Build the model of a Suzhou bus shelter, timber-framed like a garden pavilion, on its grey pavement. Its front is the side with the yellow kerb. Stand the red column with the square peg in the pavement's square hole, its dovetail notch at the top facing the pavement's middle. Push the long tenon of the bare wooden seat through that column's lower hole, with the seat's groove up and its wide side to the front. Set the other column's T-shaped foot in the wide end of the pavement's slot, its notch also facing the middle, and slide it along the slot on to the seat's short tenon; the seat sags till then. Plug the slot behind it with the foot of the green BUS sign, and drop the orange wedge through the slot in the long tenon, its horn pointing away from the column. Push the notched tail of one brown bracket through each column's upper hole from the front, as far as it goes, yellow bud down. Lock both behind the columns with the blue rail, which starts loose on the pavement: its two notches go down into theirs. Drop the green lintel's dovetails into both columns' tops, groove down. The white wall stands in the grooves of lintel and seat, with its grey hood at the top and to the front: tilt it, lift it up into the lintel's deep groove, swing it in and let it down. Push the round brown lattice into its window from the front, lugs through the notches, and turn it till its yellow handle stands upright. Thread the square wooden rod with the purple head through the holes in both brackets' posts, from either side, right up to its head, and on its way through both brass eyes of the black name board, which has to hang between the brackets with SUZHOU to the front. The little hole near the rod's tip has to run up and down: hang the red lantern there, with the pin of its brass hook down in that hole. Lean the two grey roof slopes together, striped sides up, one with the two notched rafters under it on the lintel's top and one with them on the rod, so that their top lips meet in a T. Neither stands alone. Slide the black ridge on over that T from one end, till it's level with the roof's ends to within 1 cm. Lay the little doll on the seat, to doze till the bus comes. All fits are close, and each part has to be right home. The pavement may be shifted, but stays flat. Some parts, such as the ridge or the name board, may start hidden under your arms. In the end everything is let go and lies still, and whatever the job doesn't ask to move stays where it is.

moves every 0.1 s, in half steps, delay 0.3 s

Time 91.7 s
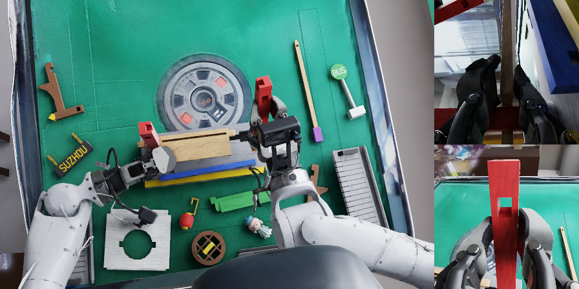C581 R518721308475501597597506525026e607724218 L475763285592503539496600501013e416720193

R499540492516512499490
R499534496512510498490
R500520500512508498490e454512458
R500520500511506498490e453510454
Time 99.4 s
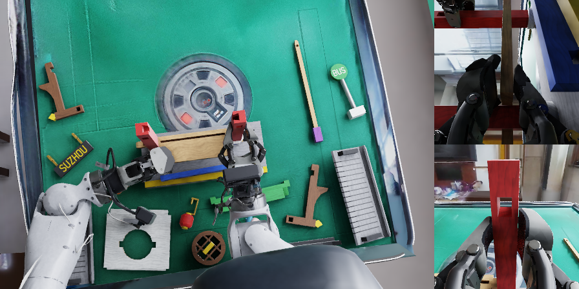C581 R509737302486475596599499514026e573734188 L474763285593499538501600500013e417720194

hold
hold
L500500500500500500514
L500500500500500500507
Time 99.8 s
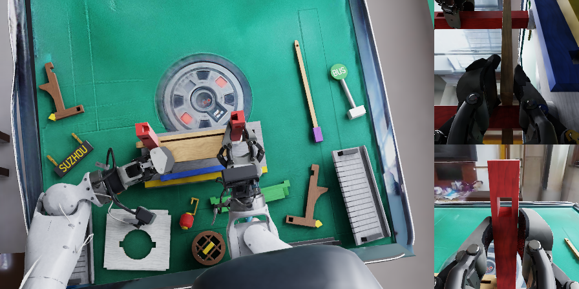C581 R508737302486475596599499514026e572734188 L474763285592499538501600500013e417720194

hold
hold
hold
hold
L499500484
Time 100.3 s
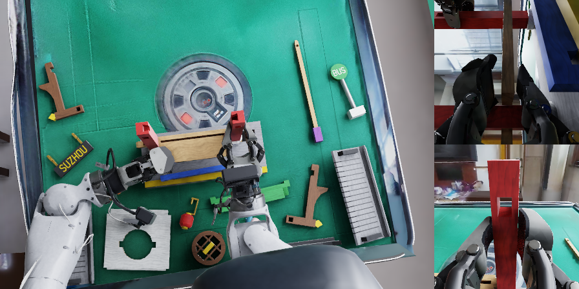C581 R508737302486475596599499515026e572734188 L474763285592499538501600500020e417720193

L497500469
L498500465
L499498471
L498498477
L497498483
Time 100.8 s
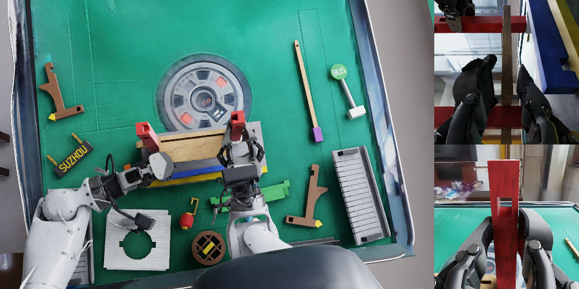C581 R508737302486475596599499515026e572734188 L474763280593499538501600500020e415720190

L498496486
L500496486
L500498486
L498498488
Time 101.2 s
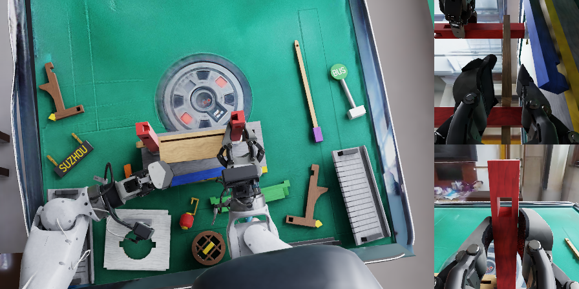C581 R508737302486475596599499515026e572734188 L473763276593499538501600500020e414719186

L497498493
hold
hold
hold
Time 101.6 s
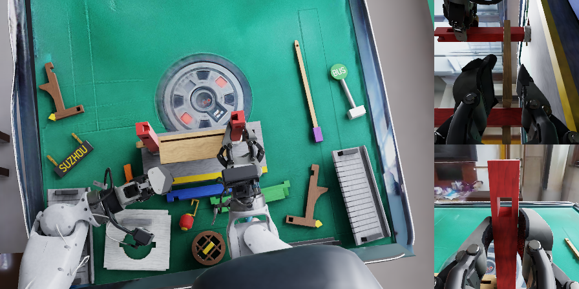C581 R508737302486475596599499514026e572734188 L473763274593499538501600500020e414718184

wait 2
R496500499
R492500499
R490500498
R488500500
R488500498
R490500498
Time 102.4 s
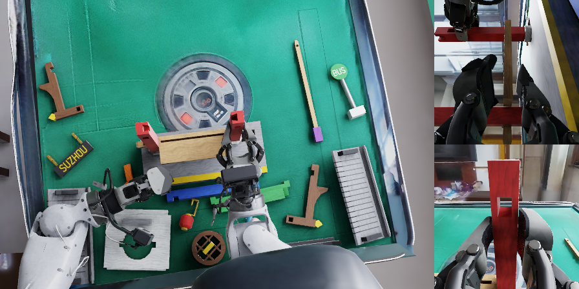C581 R508737302486475596599499514026e572734188 L473763274593499538501600500020e414718184

R494500499
R494500499
R494500499
R496500499
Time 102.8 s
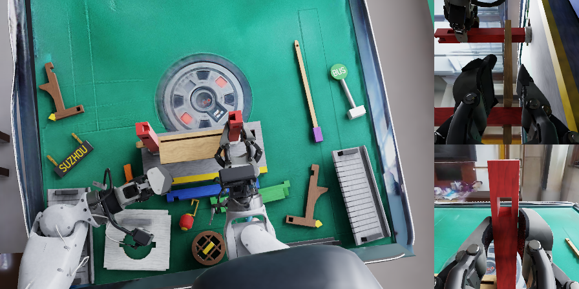C581 R507737302486475596599499514026e571734188 L473763274593499538501600500020e414718184

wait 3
R498500500500498500518
R498500500500498500518
R498500500500500500515
R506498501
R506500501
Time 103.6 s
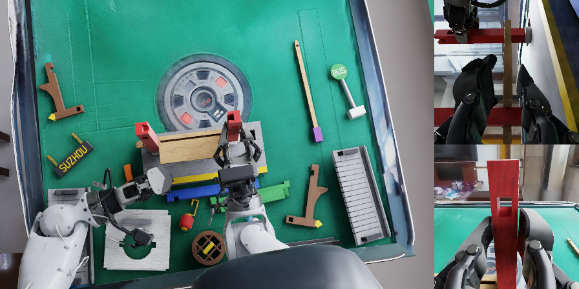C581 R506737302485475596599500515039e571734188 L473763274593499538501600500020e414718184

R506500501
R506500501
R509496483
R511492469
R507494467
R506496473
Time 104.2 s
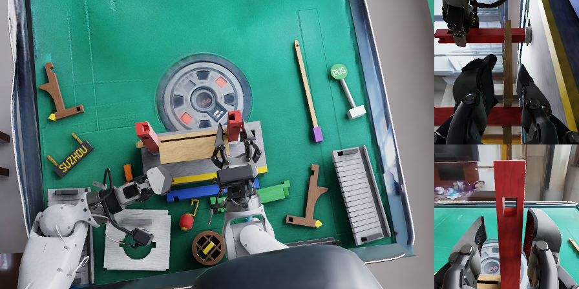C581 R506736300486474596599500515042e572733187 L473763274593499538501600500020e414718184

R507498485e508496487 Le500500500
R506500487e505496485
R505500493e511500498 Le500500500
R508500491
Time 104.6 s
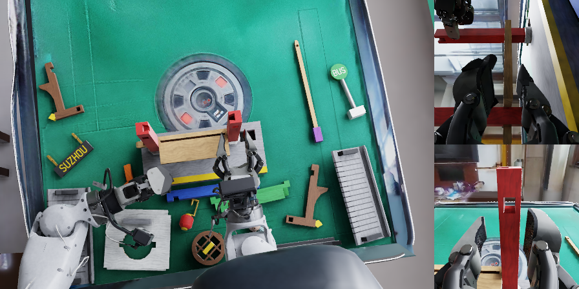C581 R507735296485475596599500515042e573733184 L473763274593499538501600500020e414718184

R505496495e514500502 Le500500500
R505496493
R503498494e513500506 Le500500500
R505498493
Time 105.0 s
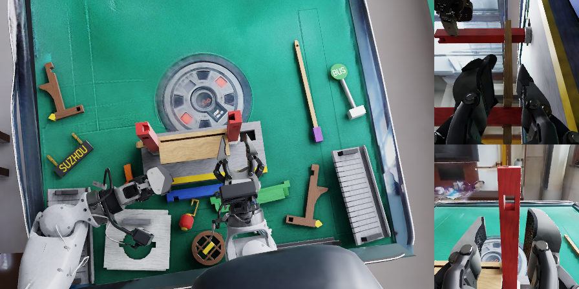C581 R507735294486475596599500515042e575733183 L473763274593499538501600500020e414718184

R503498494e512500502 Le500500500
R505496493
R505498495e513500504 Le500500500
R506498491
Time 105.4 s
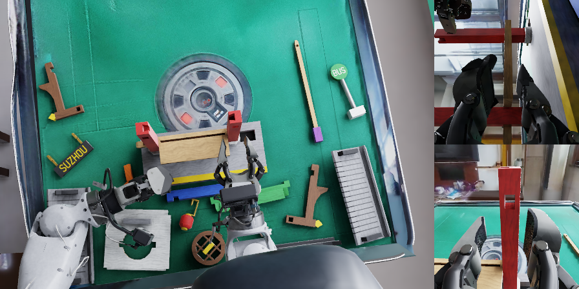C581 R507734293485475596599500515042e577733184 L473763274593499538501600500020e414718184

R503496494
R504496499
R504500499
R504500499
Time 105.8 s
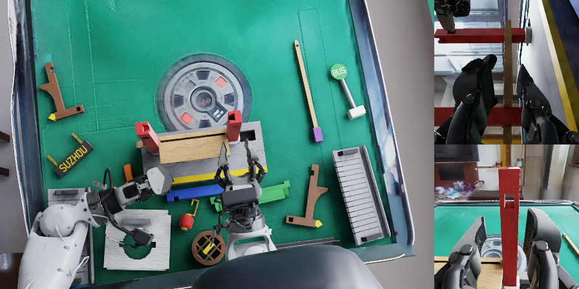C581 R507734291485475596599500515042e578733184 L473763274593499538501600500020e414718184

R504500499
R504500501
R504500501
R504500501
R504500501
R504500501
R504500501
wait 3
R525504506500500500490 L483496493490500496500
R547508510500500500490 L466494486481502493500
R571510524500500498493 L457490481479502493500
R585510536e538492488 L456488483479502494500
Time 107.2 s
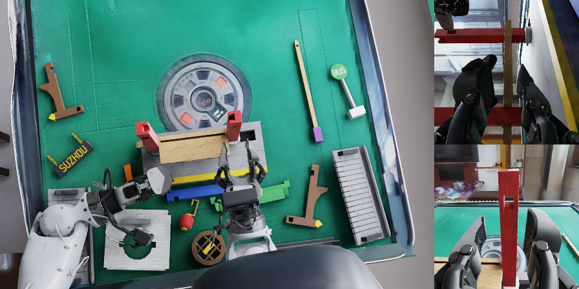C581 R509734292486475596599500515039e580732184 L472762274592498538503600498020e412718183

R599510549e542490493 L449476479473502492540
R607514552 L440462480469502489540
R607516552494500497500 L429446476461502488540e441440478
R607516552490498496500 L423432473456500487540e433424477
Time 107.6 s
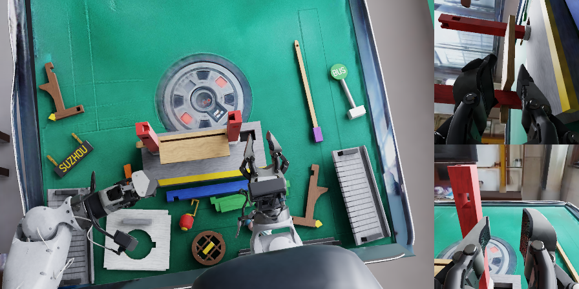C581 R525736298485475596599500515033e588731183 L463759270593499537509597480031e407713181

R605518550485496493500 L422424469452500486540
R605522550477496492500 L426420470452500484540
R606524548465494490500 L427414476452496482529
R606524546460492487500 L429412478450494482515
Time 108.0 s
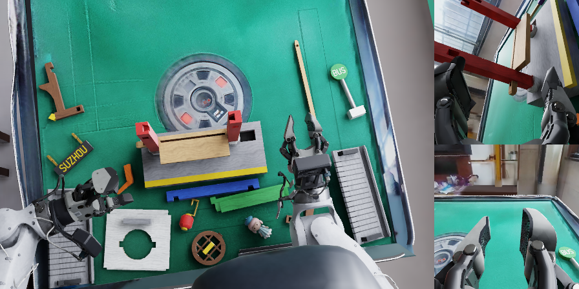C581 R546741309483483597599500517033e601727185 L447745266592500538520584450092e396700177

R601526541452492484500 L431412477448492481505
R599532538442492480500e574448532 L433412479445488479500
R586530532440490480500e563452547 L441420478443484477500
R582526532442492480500 L453432476439482474500e505280629
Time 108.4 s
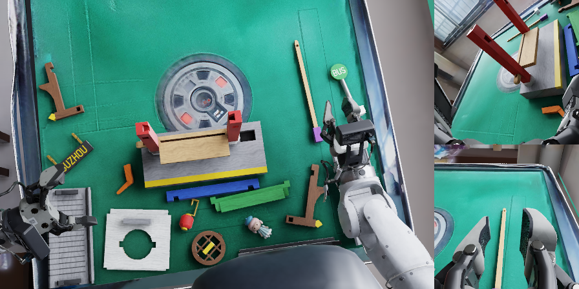C581 R567749318479517596598499522033e616719189 L432726262590500543535557426120e387676176

R566528529442492482500 L452450474437476474500e526344575
R558530528442494480500 L456452483449472476500
R539536523444494481500 L475466490463474476500
R521538520448494483500 L485478495473478479500e513464482
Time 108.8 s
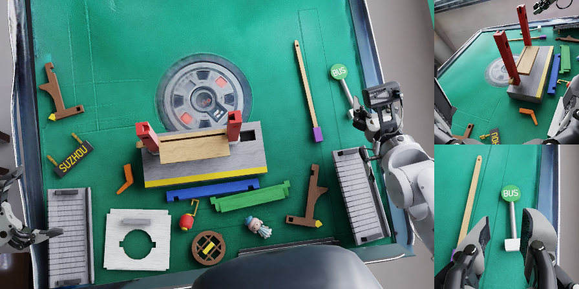C581 R583760322478561576596499529033e626711201 L421710259583501556555516418120e384642188

R495536517463494490500 L492488497481482483500e503486466
R475532516477496494500 L496490499488484486500
R462534510486498498500 L500494500493490491500
R456528509
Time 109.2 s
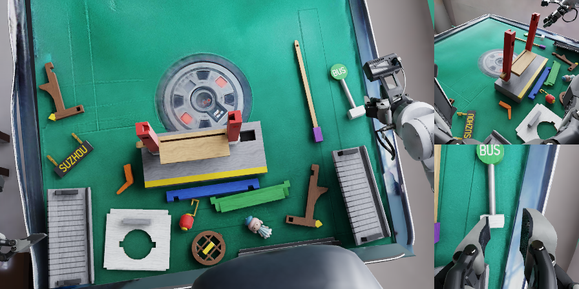C581 R588769323484587547594499533033e626709218 L417705258573503569568489428120e387630190

R469516503 Le496506475
R486506500 Le496508475
L500496502
hold
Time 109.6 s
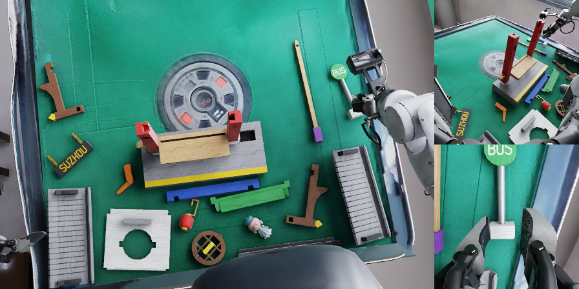C581 R582774324485590541594500534033e621712224 L417705258570503571571483431120e388630187

hold
hold
R494520511
R491536519
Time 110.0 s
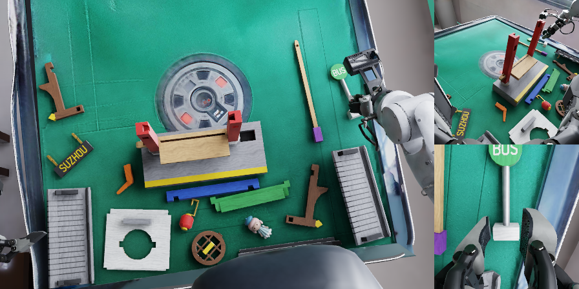C581 R582774324485590541594500534033e620713225 L417704258570502572571484432120e387630185

R490534513
R492526511
R494524511
R492524509
R493514505
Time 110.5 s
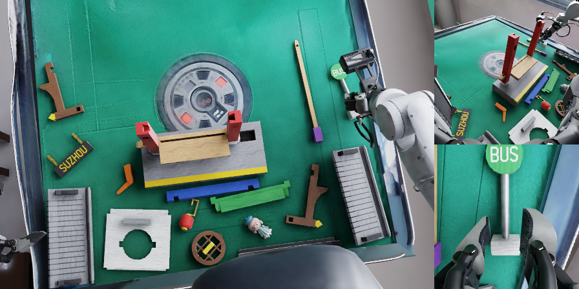C581 R581781328485590542594500533033e617715227 L417704258570502572571484431120e387630185

R495512505
R497512506
R495514505
R495514505
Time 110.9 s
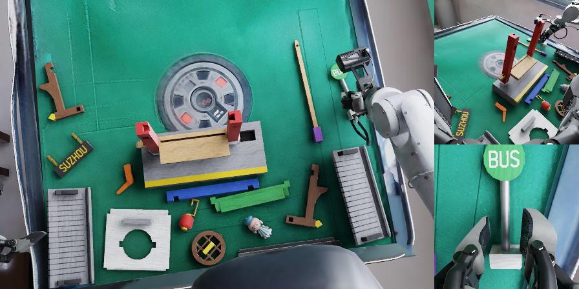C581 R580784329485590542594500533033e615716228 L417704258570502572571484431120e387630185

R495514505
R497510504
R496504501500498500468
R498500500500498500468
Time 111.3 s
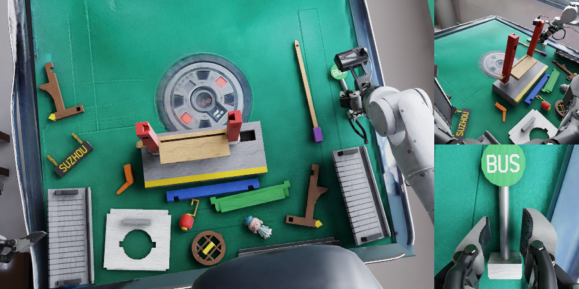C581 R580786330485590541594500533033e614716229 L417704258570502572571484431120e387630185

R498500500500498500480
R498500500500500500491
R498500500500500500491
R498500500500500500491
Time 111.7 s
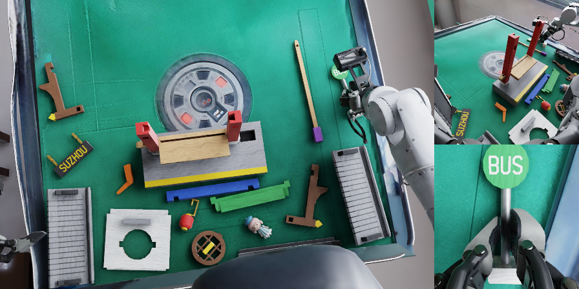C581 R580787330485590541594500534010e613716229 L417704258570502572571484431120e387630185

hold
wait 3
R498476500 L502496500502502502460
R498452498 L504492501503504505460
R498430502504498503492 L522480504509516520460
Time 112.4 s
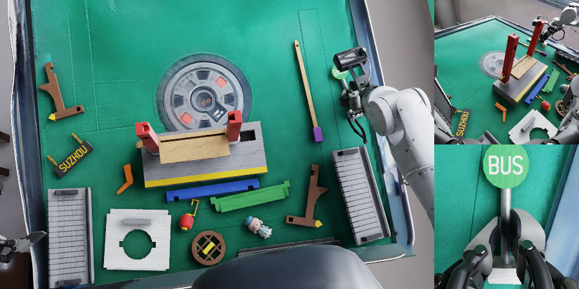C581 R580787330485590541594500534010e614716229 L417704258570502572571484431120e388630185

R494424501504498503492 L541468507515526531460e512474476
R476418488513490506492 L563460510524536540460e515474470
R459410477522484512491 L577458515529540543470
R454410458529478519492 L585462516529544545485
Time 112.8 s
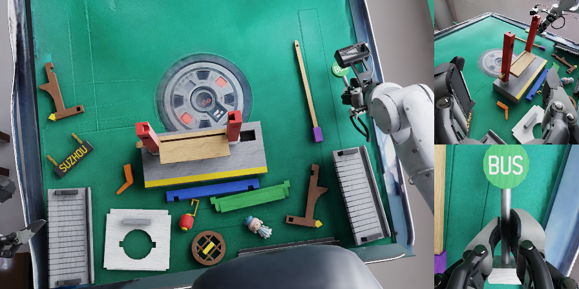C581 R578776330483590541594501535010e617714227 L421702258576509564564496424063e389627184

R454410448533474522492 L587466514529546547495
R458416436535474522492 L589470514531546546500
R456418432536474526492e540474405 L593470513531548544500
R457422426538472528492e528476401 L593474513528548541500e498502510
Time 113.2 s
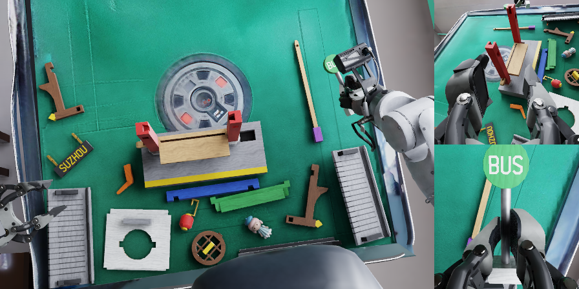C581 R567756324465576555587505549010e624711217 L437696260587526541534529410034e392622182

R460424425538474528492 L591480513526546539500e494506521
R460428421536474528492 L583480514525540530500
R458428420536474530492 L574486508522536526500
R458430420533474532492 L582490509523544530500
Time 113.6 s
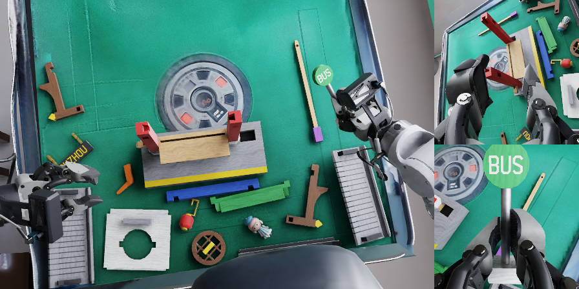C581 R556737311439547564574504567010e630706200 L455692264585548520491551415034e394619185

R458430422531474531492 L595488513527552535500
R461438431526476529492 L604488519529556535500
R461446439522478524492e475520470 L606490521529556533500e578452592
R465460454517484519492e479518480 L608490522528558529500e586462591
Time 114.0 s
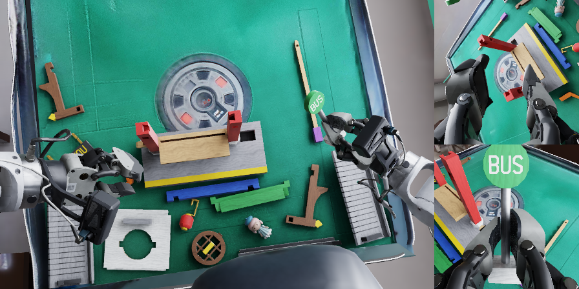C581 R546720295419514558558499581010e629705186 L471689267577564505455560433034e399614196

R467470464512488516492 L612488524528560527500
R479486478505492507492 L615490529527562523500
R493494493 L616490533525564518500
L615494539524562514500
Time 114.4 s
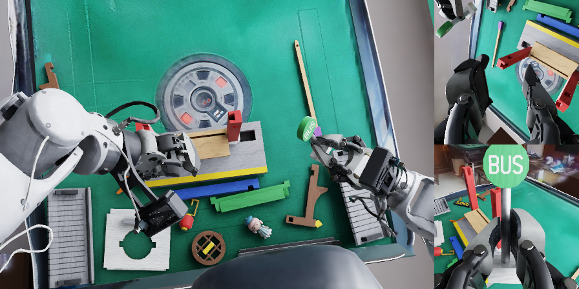C581 R539711285412495547548496588010e626708181 L492686272560580493422556472034e417605214

L615494543522558512500
L602496545517552507500
Re511490506 L592498545512546502500
Re511490506 L568508542506532501500
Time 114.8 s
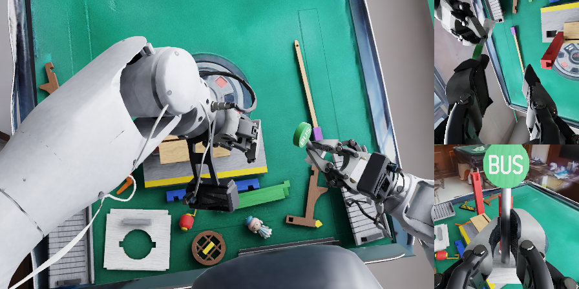C581 R538711284412494546547496588010e626708181 L514684281545588486414547519034e439604229

L551514535504520499500
L528512517502510498500
L510506502
L503502496
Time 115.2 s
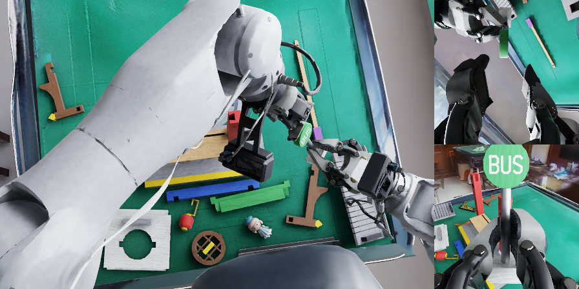C581 R538710284412494546547495588010e627707182 L529684289540590482421544543034e455610238

L503502496
L503502496
L503502496
L503502496
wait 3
L507522495
L514536490
L512536490
L509528493500500502500
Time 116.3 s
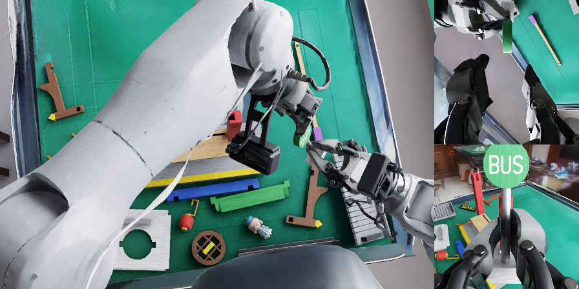C581 R538710284412494546546495588010e627707182 L531685290540590481422544544034e457612240

L507526495
L507524495
L503516496
L502514498
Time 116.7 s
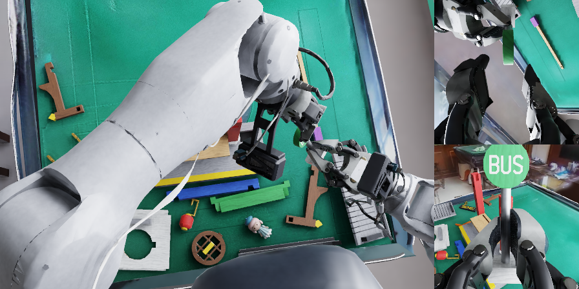C581 R538710284412494546546495588010e627707182 L533692288540590481422544544034e459614241

L502516498
L502518498
L503516496
L504516499
